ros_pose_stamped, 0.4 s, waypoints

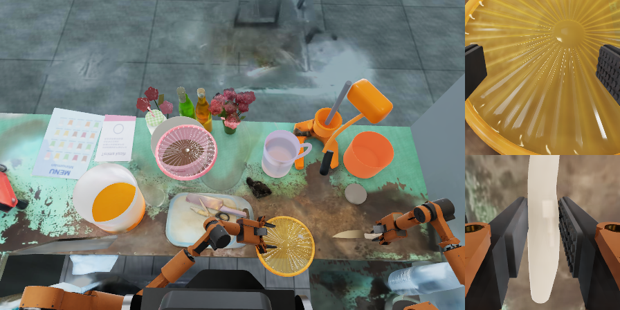R 323 -588 58, 1 0 -100, 100 0 1, 21. L 313 -194 41, 3 -74 -68, -100 -2 -2, 72. Camera 57 -14 1291, 44 -1 -90, 2 -100 2
right_pose: {position: {x: 0.3226, y: -0.5883, z: 0.0582}, orientation: {x: 0.708, y: 0.706, z: 0.003, w: 0.004}}
right_gripper: {position: 0.0213}
left_pose: {position: {x: 0.3134, y: -0.1944, z: 0.0414}, orientation: {x: 0.652, y: -0.643, z: 0.294, w: 0.274}}
left_gripper: {position: 0.0721}

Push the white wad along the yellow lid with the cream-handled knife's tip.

right_pose: {position: {x: 0.3196, y: -0.5876, z: 0.0532}, orientation: {x: 0.710, y: 0.704, z: 0.002, w: 0.002}}
right_gripper: {position: 0.0000}
left_pose: {position: {x: 0.2713, y: -0.2153, z: 0.0339}, orientation: {x: 0.645, y: -0.637, z: 0.295, w: 0.302}}
